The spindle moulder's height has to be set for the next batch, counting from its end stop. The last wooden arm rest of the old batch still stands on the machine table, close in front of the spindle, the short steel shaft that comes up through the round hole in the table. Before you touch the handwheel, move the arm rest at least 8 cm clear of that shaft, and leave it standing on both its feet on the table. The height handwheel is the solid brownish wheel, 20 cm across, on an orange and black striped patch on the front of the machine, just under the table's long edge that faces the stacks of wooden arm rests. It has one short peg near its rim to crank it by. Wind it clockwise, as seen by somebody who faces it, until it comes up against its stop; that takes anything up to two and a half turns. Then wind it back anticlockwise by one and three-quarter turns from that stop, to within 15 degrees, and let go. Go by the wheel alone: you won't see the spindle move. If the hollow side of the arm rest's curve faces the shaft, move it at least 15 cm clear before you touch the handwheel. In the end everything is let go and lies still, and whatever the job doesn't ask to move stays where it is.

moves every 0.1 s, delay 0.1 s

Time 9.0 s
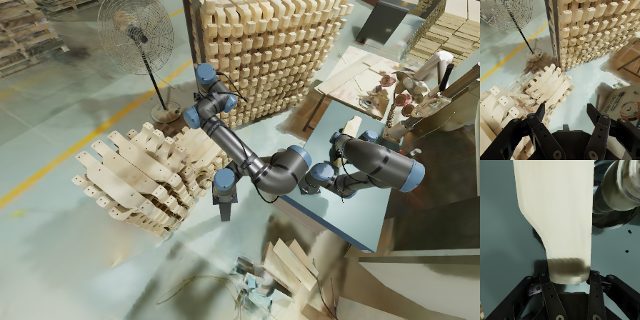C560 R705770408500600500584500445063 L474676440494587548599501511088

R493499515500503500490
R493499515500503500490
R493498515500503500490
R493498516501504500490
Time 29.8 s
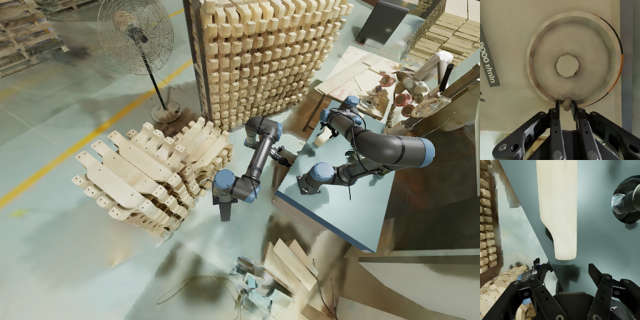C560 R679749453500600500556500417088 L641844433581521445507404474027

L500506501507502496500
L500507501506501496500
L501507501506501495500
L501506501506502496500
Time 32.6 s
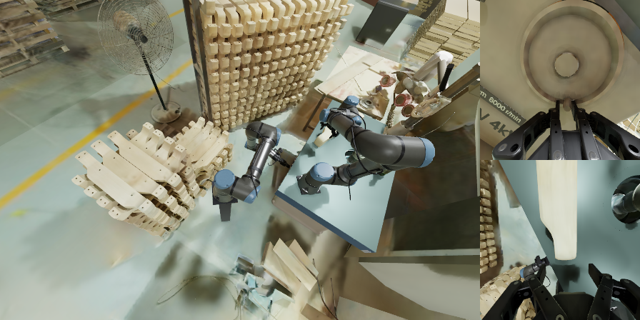C560 R679749453500600500556500417088 L645856438581520445468436430027

L502504504506502496500
L502504504507502495500
L502504504507501496500
L502504504506501496500
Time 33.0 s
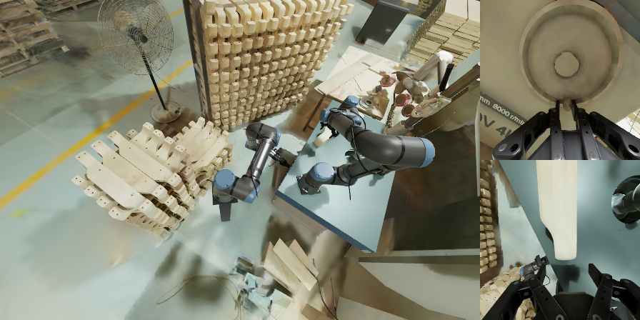C560 R679749453500600500556500417088 L645858440580521444463444426027

L502503504506501496500
L503503504506502495500
L503503504506502496500
L503503504506502496500
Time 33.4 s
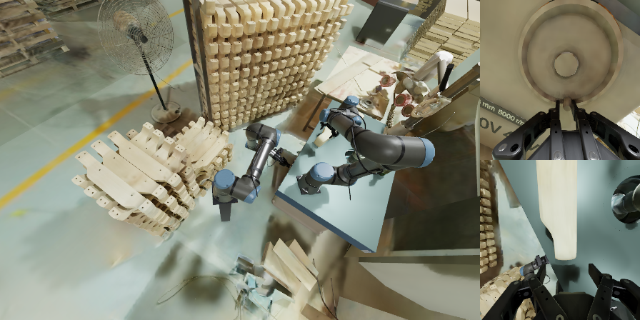C560 R679749453500600500556500417088 L646859441580521444459452423027

L502503504506501496500
L502503504507501495500
L503503504507501495500
L503503505507502496500
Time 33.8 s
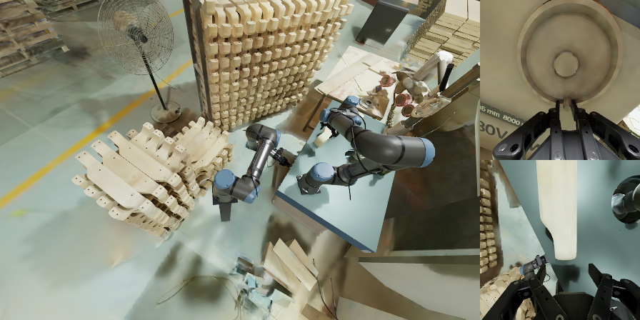C560 R679749453500600500556500417088 L647859442581521445455461420027

L503503505506502496500
L503502504506502496500
L503502504506501496500
L503502504506501496500
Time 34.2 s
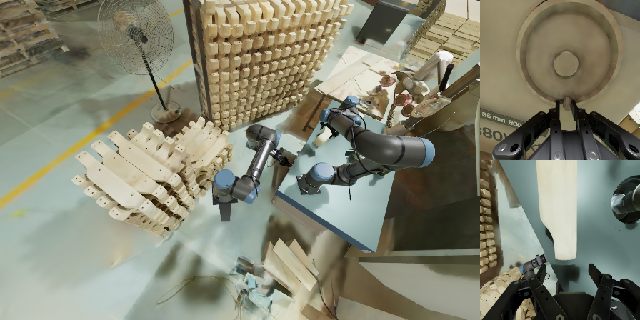C560 R679749453500600500556500417088 L648860444581521445451470418027

L503502505506502495500
L503502505507502495500
L503502505507502496500
L503501505507501496500
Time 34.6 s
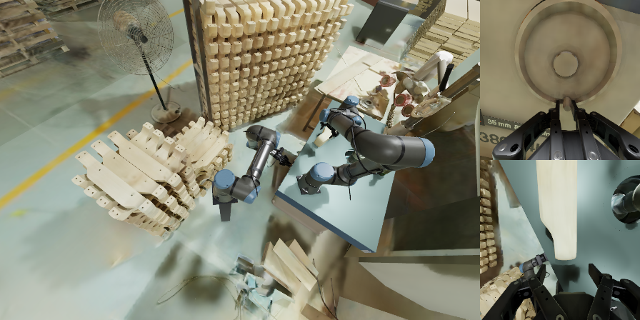C560 R679749453500600500556500417088 L650861446581521445448479417027

L503501505506502496500
L503501505506501495500
L503501505506502495500
L503501505506501496500
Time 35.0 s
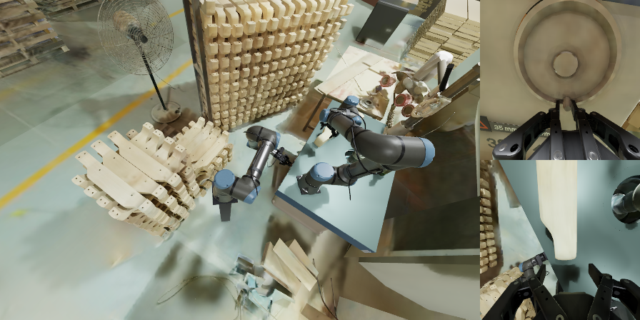C560 R679749453500600500556500417088 L651861447581520444445489417027

L503501505506502496500
L503501505507501496500
L503501505507502495500
L503500505506501496500
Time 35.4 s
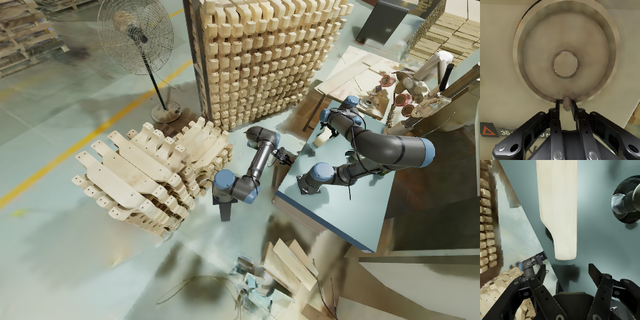C560 R679749453500600500556500417088 L652861449581521445444498417027

L503500505506502496500
L503500505506501496500
L503500505506502495500
L502500503504501497500
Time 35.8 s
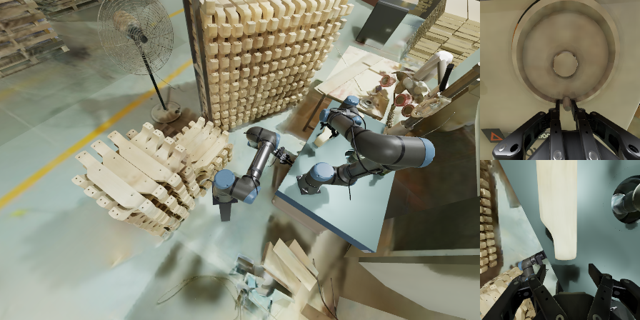C560 R679749453500600500556500417088 L653861450581521444442506419027

L501500503504501497500
L502500503504501498500
L502500504504501497500
L502500504504501498500
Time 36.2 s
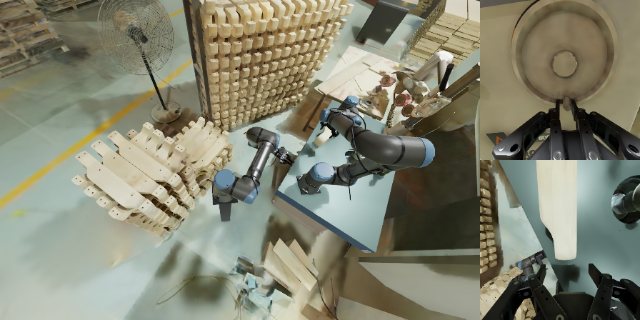C560 R679749453500600500556500417088 L654861451580521444441512420027

L501499503504501497500
L501499503504501497500
L502499503503500498500
L502499503503500498500
